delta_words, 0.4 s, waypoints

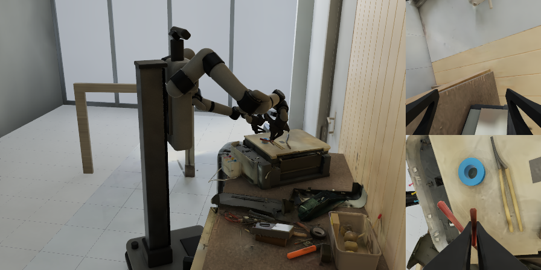R 347 696 1855, -29 92 27, 96 26 12, 6. L 396 768 2267, 87 42 27, 48 -82 -30, 88. Base. Camera 906, 0 34 94, 100 0 0

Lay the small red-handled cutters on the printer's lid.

R down 25 away 18 tipaway 0 close 6 L right 0 tipaway 0 open 1 B500500500
